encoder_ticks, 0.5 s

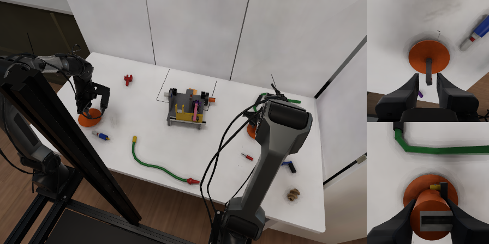R joints -6 118 -70 -3 30 8, 420 -354 35, 25 -5 -97, -19 -98 1, 48. L joints -1 99 -55 18 54 59, 282 351 82, -7 24 -97, -95 -31 0, 29. Camera -159 -195 799, 55 16 -82, 29 -96 0
1985,3386,1252,2010,2394,2140,48,2032,3177,1421,2254,2662,2721,29

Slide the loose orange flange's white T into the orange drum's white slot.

1983,3356,1239,2024,2431,2128,4,2032,3177,1421,2254,2662,2721,29
